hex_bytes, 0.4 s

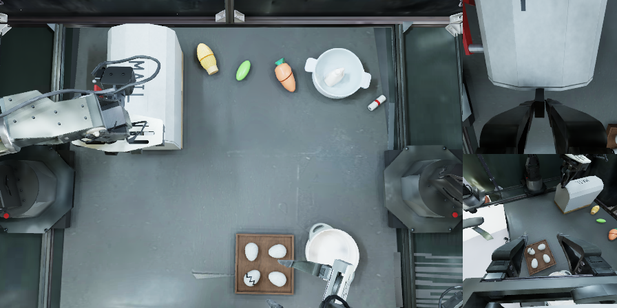R 85 607 -154, -82 50 29, 34 1 94, 61. L -190 673 89, -1 100 -4, 100 1 1, 10. Camera 851, 1 99 11, 100 -1 0

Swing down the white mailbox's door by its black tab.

80080080080080080000057C7FD8DF803A187FEFFF
